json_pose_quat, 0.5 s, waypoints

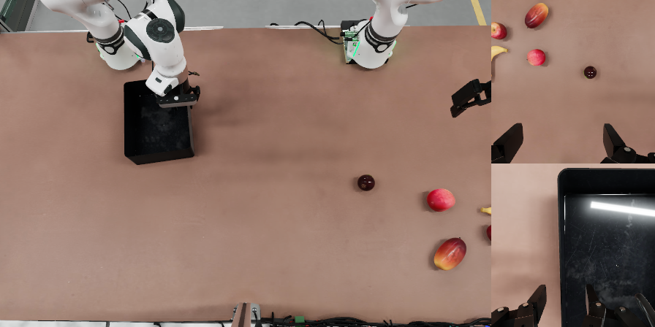R 301 -218 135, 4 -6 -100, 16 -99 7, 50. L 538 497 512, 0 6 -100, 2 -100 -6, 89. Camera 846 30 1064, -33 -2 -94, -1 100 -2
{"right": {"position": [0.301, -0.218, 0.135], "rotation": [0.032, 0.996, 0.079, 0.018], "gripper": 0.050}, "left": {"position": [0.538, 0.497, 0.512], "rotation": [0.029, -1.000, -0.011, 0.002], "gripper": 0.089}}

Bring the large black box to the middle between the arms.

{"right": {"position": [0.299, -0.214, 0.072], "rotation": [0.023, 0.997, 0.074, 0.001]}}
